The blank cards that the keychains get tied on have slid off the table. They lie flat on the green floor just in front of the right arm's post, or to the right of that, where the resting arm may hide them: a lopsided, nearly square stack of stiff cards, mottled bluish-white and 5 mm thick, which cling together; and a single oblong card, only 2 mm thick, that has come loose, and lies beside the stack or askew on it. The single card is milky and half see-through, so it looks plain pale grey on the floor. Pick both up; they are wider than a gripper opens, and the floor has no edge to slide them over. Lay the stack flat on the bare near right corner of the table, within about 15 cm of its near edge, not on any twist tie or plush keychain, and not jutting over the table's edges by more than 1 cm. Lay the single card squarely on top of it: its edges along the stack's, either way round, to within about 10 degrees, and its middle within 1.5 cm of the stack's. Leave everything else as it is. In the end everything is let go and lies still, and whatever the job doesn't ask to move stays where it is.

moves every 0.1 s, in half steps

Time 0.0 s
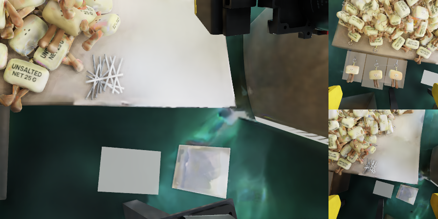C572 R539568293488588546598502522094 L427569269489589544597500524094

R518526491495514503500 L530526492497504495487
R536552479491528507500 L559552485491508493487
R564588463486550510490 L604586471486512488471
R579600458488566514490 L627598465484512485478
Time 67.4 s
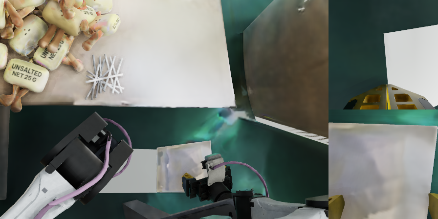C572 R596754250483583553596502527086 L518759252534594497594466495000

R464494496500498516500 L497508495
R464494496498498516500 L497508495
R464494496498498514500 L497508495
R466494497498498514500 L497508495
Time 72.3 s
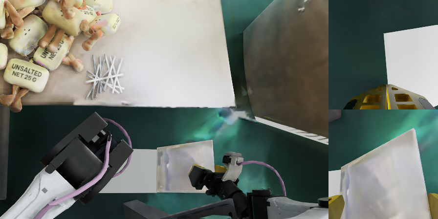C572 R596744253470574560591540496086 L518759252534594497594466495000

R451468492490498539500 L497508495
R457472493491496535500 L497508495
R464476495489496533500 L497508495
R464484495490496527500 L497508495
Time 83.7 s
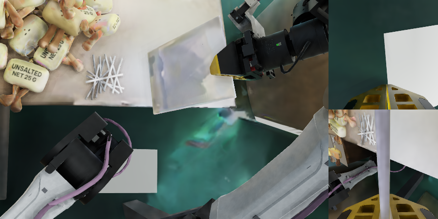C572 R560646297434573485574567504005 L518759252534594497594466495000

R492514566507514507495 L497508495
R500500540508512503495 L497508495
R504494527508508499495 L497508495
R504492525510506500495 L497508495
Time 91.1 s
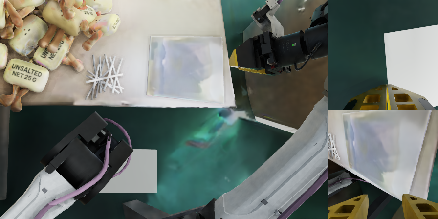C572 R580660305439579493579561507035 L518759252534594497594466495000

L497508495
L497508495
L497508495
R501500470500500498500 L497508495
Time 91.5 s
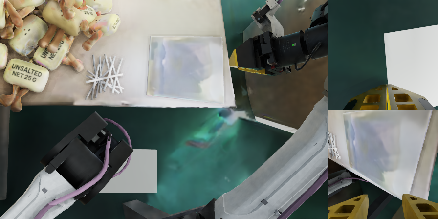C572 R579660304439579493579561507035 L518759252534594497594466495000

R505498438501500496500 L497508495
R509496388499500492505 L497508495
R524500360502500486505 L497508495
R530508343503498480505 L497508495
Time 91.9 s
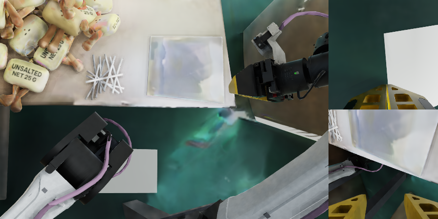C572 R578657287439579492579561504040 L518759252534594497594466495000

R528518342504494476500 L497508495
R522532346503490470505 L497508495
R516544347501488468500 L497508495
R508580368500488464505 L497508495
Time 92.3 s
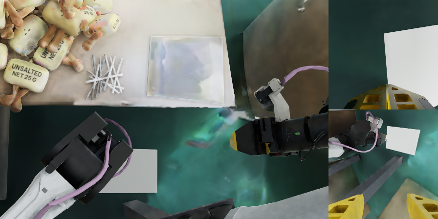C572 R579657264446584492584554504045 L518759252534594497594466495000

R505614389500488462500 L497508495
R501650429500488464500 L497508495
R500672462502488464500 L497508495
R498686486503492466500 L497508495
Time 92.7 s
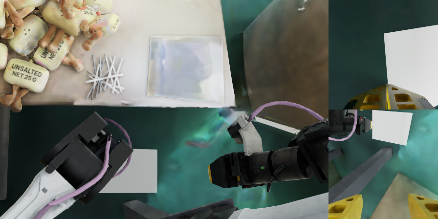C572 R574677249458590488590543507047 L518759252534594497594466495000

R495688495505494466500 L497508495
R495684503505498464500 L497508495
R497680506505500464500 L497508495
R495676509507502467500 L497508495
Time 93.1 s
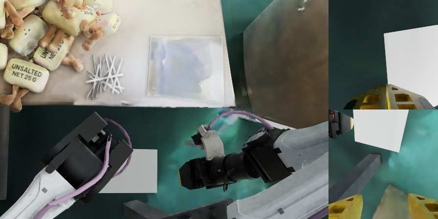C572 R569705247468594486593534512047 L518759252534594497594466495000

R492674511507504467500 L497508495
R486670510507506471500 L497508495
R473664504504508474500 L497508495
R470662497503508478500 L497508495
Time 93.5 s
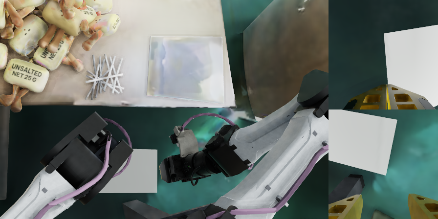C572 R566732251480597488596522515047 L518759252534594497594466495000

R469660493503510482500 L497508495
R476628486500510488500 L497508495
R481596481499510492500 L497508495
R484550475497510495500 L497508495
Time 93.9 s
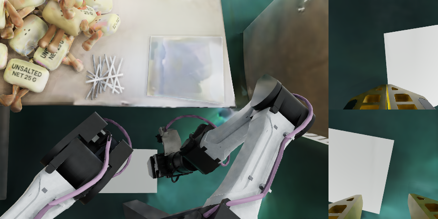C572 R565752253485599492598516514047 L518759252534594497594466495000

R484524471496508497500 L497508495
R477510464494506499500 L497508495
R477508464494504501500 L497508495
R475508464494504501500 L497508495
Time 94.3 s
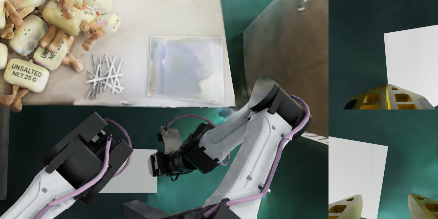C572 R565753254486599492598515513047 L518759252534594497594466495000

R476508462494504501500 L497508495
R477506464494502501500 L497508495
R484502473 L497508495
R492500487 L497508495
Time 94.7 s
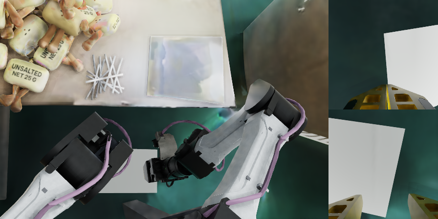C572 R562754249485598489598516511047 L518759252534594497594466495000

L497508495
R504500503 L497508495
L497508495
L497508495
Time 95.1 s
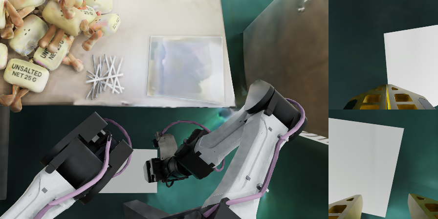C572 R563754249486598490598515511047 L518759252534594497594466495000

L497508495
R496506499 L497508495
R492510499 L497508495
R492514499500502500500 L497508495
R490514500 L497508495
R491514505 L497508495
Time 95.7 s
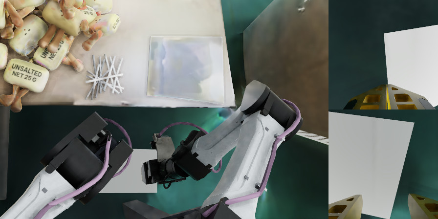C572 R561756248485598489598516511047 L518759252534594497594466495000

R493514507 L497508495
R496512510 L497508495
R497510508 L497508495
R498510510 L497508495
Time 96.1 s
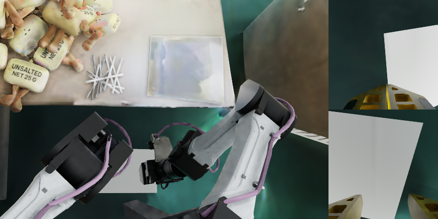C572 R560757248486598489598515511047 L518759252534594497594466495000

R498508510 L497508495
R499506508 L497508495
R499504508 L497508495
R501504508 L497508495
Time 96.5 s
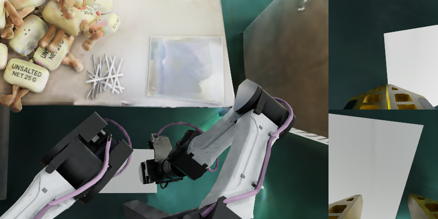C572 R560758248486598489598515510047 L518759252534594497594466495000

R501504506 L497508495
R499504506 L497508495
R499504506 L497508495
R499502506 L497508495
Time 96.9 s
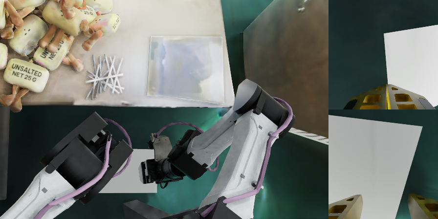C572 R560758248486598489598515510047 L518759252534594497594466495000

R499502506 L497508495
R499502506 L497508495
R499502506 L497508495
R499502506 L497508495
R499502506 L497508495
R499502506 L497508495
R497502506 L497508495
R493500505 L497508495
R487500504 L497508495
R483500503 L497508495
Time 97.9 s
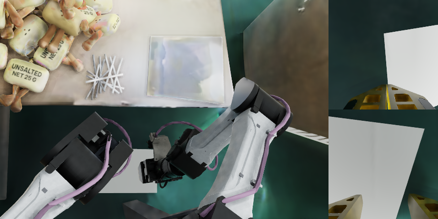C572 R559758249487599489598514511047 L518759252534594497594466495000

R480500499 L497508495
R477498494 L497508495
R473498490503502507500 L497508495
R476498488501502508500 L497508495
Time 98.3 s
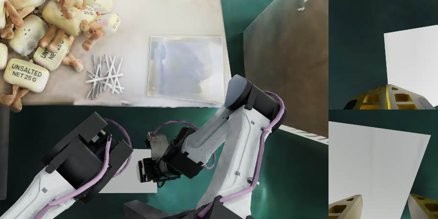C572 R558758249488599490599513511047 L518759252534594497594466495000

R480498487501502508500 L497508495
R480498487499502508500 L497508495
R480498487499502508500 L497508495
R480498487499502508500 L497508495
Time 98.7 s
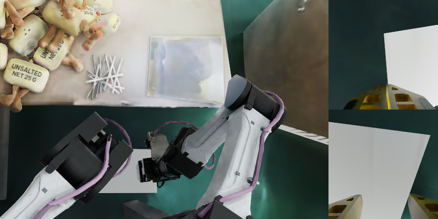C572 R558758249488599490599513511047 L518759252534594497594466495000

R480498487499500508500 L497508495
R480498487499500508500 L497508495
R480498487499500508500 L497508495
R480498487499500508500 L497508495
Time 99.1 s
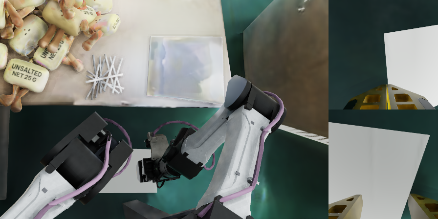C572 R558758249489599491599512511047 L518759252534594497594466495000

R480498487498500510500 L497508495
R480498487498500510500 L497508495
R480496487498500510500 L497508495
R480496487498500510500 L497508495
R478496486498500510500 L497508495
R476496488498500510500 L497508495
R474494486496500512500 L497508495
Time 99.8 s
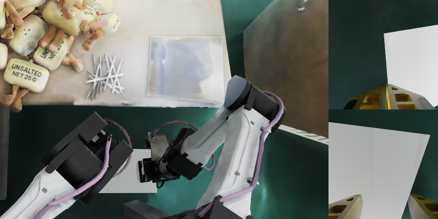C572 R558758249489599491599512511048 L518759252534594497594466495000

R474494486496500514500 L497508495
R474490486496500514500 L497508495
R474488488496500514500 L497508495
R475486490500500514500 L497508495
R475484494504498515500 L497508495
R476482496509496518500 L497508495
R476482496515494519500 L497508495
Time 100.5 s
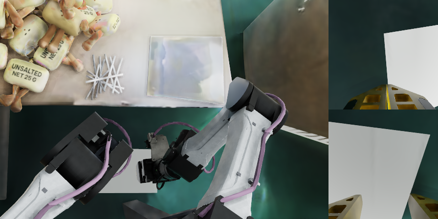C572 R558757249488599494599513511048 L518759252534594497594466495000

R474484496519494521500 L497508495
R474484496519494521500 L497508495
R475486494519492519500 L497508495
R475488492520490517500 L497508495
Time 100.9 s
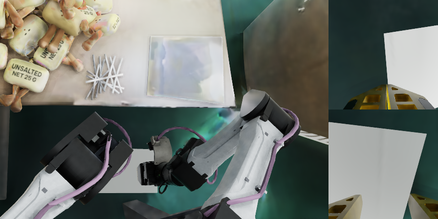C572 R558756249483598504598517512048 L518759252534594497594466495000

R473488492520490517500 L497508495
R471488491520490517500 L497508495
R471486491520490517500 L497508495
R469486489520490517500 L497508495
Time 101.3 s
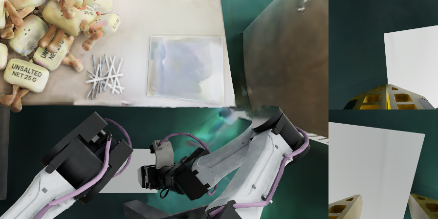C572 R558756249479597514597519514048 L518759252534594497594466495000

R469486489518490517500 L497508495
R467486489518488517500 L497508495
R465486489517488519500 L497508495
R465486489517488519500 L497508495
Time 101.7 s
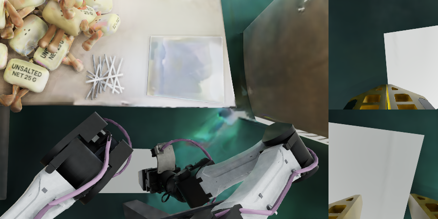C572 R558755249476594524596520518048 L518759252534594497594466495000

R463488488517488519500 L497508495
R461488488517488521500 L497508495
R465490489515492521500 L497508495
R465490489513494520500 L497508495
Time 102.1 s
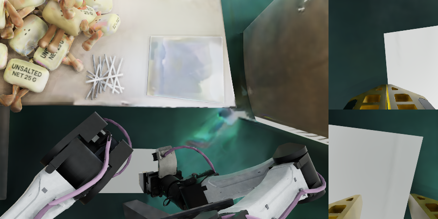C572 R558755249473590534596521521048 L518759252534594497594466495000

R467490489505504521500 L497508495
R471490491499512522500 L497508495
R471490493494518523500 L497508495
R471488493492520525500 L497508495
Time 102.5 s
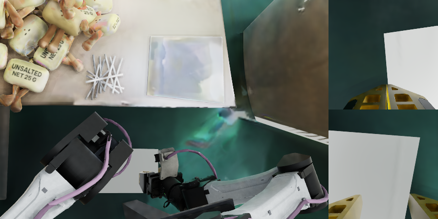C572 R558754249472588538596524517048 L518759252534594497594466495000

R471486493492522525500 L497508495
R471486493492524527500 L497508495
R471484493492524527500 L497508495
R472484496494524527500 L497508495
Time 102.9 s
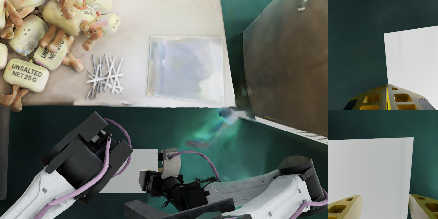C572 R558754250471587541596529507048 L518759252534594497594466495000

R472484496494524527500 L497508495
R472484496494524527500 L497508495
R473484494494524527500 L497508495
R475484492494522525500 L497508495
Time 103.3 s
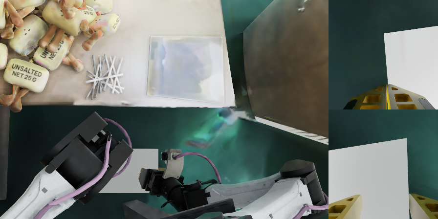C572 R558753250471585545594534497048 L518759252534594497594466495000

R473486492494516523500 L497508495
R473488490495510519500 L497508495
R473490490493504517500 L497508495
R474492488491502517500 L497508495
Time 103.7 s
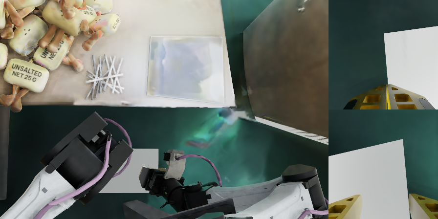C572 R558752251471583547593536493048 L518759252534594497594466495000

R474492488491502517500 L497508495
R474492488492502515500 L497508495
R474494488492502515500 L497508495
R474494488492500513500 L497508495
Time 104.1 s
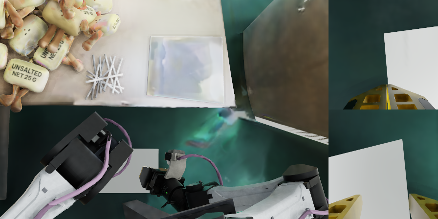C572 R558752251470583547592538492048 L518759252534594497594466495000

R475496490494500511500 L497508495
R475496490495500509500 L497508495
R475498490495498509500 L497508495
R475498490495498507500 L497508495
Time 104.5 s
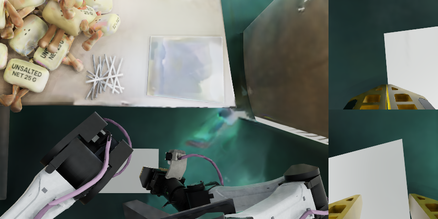C572 R558752251469583547592539491048 L518759252534594497594466495000

R475498490495498507500 L497508495
R477498490495498507500 L497508495
R477498490495500507500 L497508495
R477498490495500507500 L497508495
R477498490497500508500 L497508495
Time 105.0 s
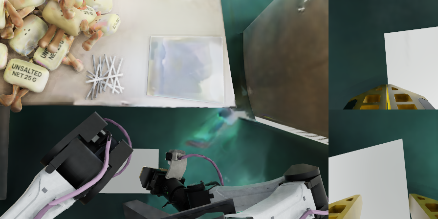C572 R558752251469583546591539491048 L518759252534594497594466495000

R479498493497500506500 L497508495
R479498493497498506500 L497508495
R479498493497500506500 L497508495
R479498493497500506500 L497508495
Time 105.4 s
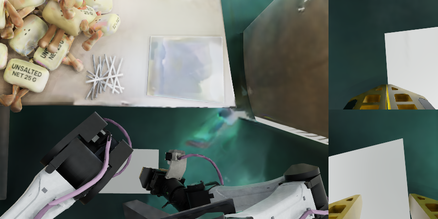C572 R558752250469583545592539491048 L518759252534594497594466495000

R479496495499500506500 L497508495
R479496495499500506500 L497508495
R479496495499500506500 L497508495
R479496495499500506500 L497508495
R481496495499500506500 L497508495
R480496497499500506500 L497508495
R478490497500500512500 L497508495
R476486496499500518500 L497508495
R467478493500500526500 L497508495
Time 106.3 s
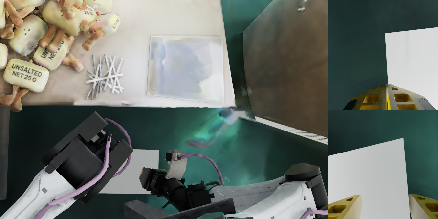C572 R558752250467583544591540491048 L518759252534594497594466495000

R461472492499500534500 L497508495
R460470494501500535500 L497508495
R460472496501500535500 L499508496
R464474496501500533500 L499508496
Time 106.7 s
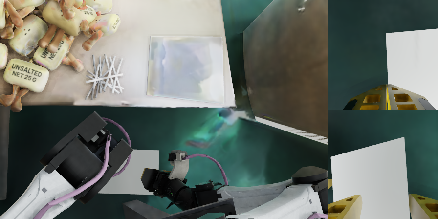C572 R558749249461581544587548491048 L518759252534594496594466495000

R466474497501502533500 L499508496
R466472497501502531500 L499508496
R468468497500498528500 L499508496
R466464497498496526500 L499508496
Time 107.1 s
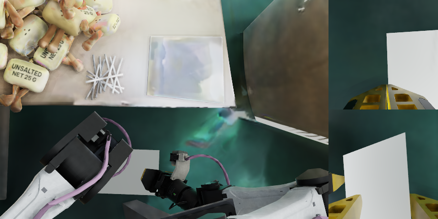C572 R553745248450576542580559490048 L518759252534594496594466495000

R474464498497494520500 L499508496
R523480510502494498500 L502508498
R578504522507496479500 L502508498
R611520531511496465500 L500508498
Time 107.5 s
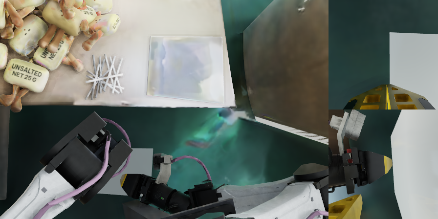C572 R538736245432564536565575488048 L517759252534594497594465495000

R614518534512496463500 L500508498
R614524534512496461500 L500508498
R618534534514498460500 L500508498
R620542537517500458500 L500508498
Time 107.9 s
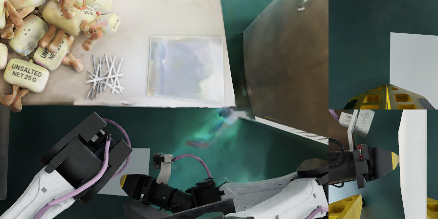C572 R537733244429563533563577488048 L517759252534594497594465495000

R622544537517500456500 L500508498
R622544537517500456500 L500508498
R622544537517500456500 L500508498
R616544536517500458500 L500508498
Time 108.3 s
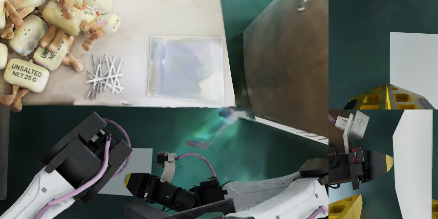C572 R540734245431564533565576489048 L517759252534594497594465495000

R596538531514500462500 L500508498
R562528520511500471500 L500508498
R529520511507502483500 L500508498
R513514506506502489500 L500508498
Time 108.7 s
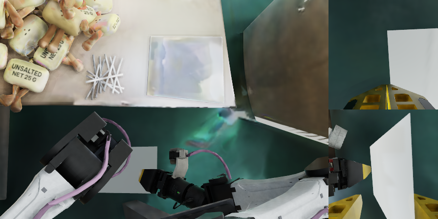C572 R551737248440571536574567493048 L517759252534594497594465495000

R507510505503502492500 L500508498
R502506502 L500508498
R496502501 L500508498
R490498500 L500508498
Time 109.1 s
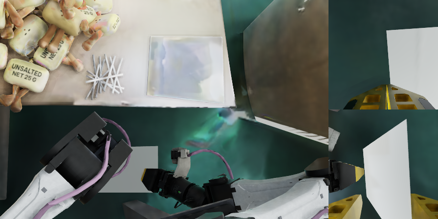C572 R553739249443574537578563494048 L517759252534594497594465495000

R488496498 L500508498
R486496498 L500508498
R486496498 L500508498
R488496498 L500508498
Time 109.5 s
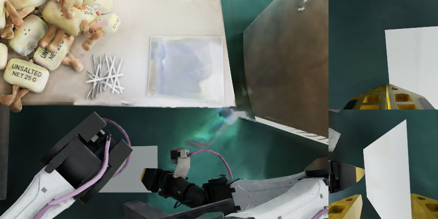C572 R553739249443573538577563493048 L517759252534594497594465495000

R490498496 L500508498
R496498497 L500508498
R498500500 L500508498
L500508498
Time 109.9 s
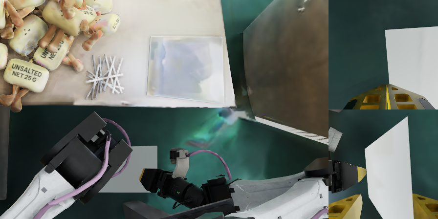C572 R552739249443573538577564493048 L517759252534594497594465495000

L500508498
R492498501495494503500 L500508498
R484496502491488507500 L500508498
R476492500482484509500 L500508498
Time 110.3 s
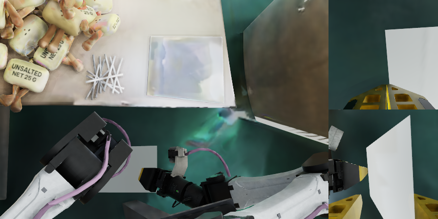C572 R550739249440573534576565494048 L517759252534594497594465495000

R474488498478484513500 L500508498
R482486497476484512500 L500508498
R492482497476484510500 L500508498
R504482501477482507500 L500508498
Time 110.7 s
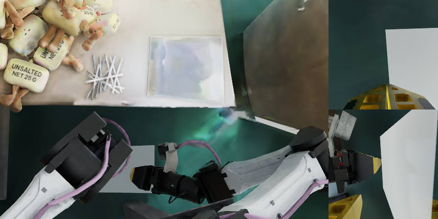C572 R543736248432570521570571494048 L517759252534594497594465495000

R513484506477480503500 L500508498
R521484509480478501500 L500508498
R521484511480478501500 L500508498
R524488516484480500500 L500508498
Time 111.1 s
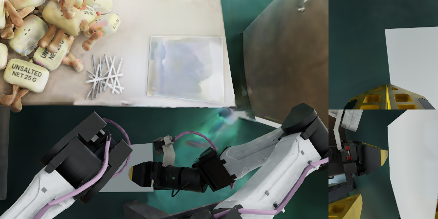C572 R542734249427569507568573495048 L517759252534594497594465495000

R528492518488480498500 L500508498
R528496518493484495500 L500508498
R528496514495490495460 L500508498
R524496512497492493460 L500508498
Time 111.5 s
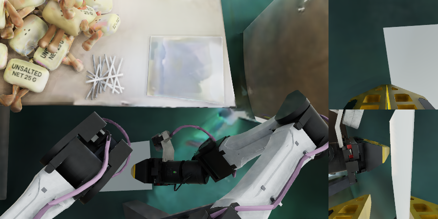C572 R542734249426568500568574496019 L517759252534594497594465495000

R526498512499494494470 L500508498
R528500514499494494491 L500508498
R524496514499496496500 L500508498
R511490510 L500508498
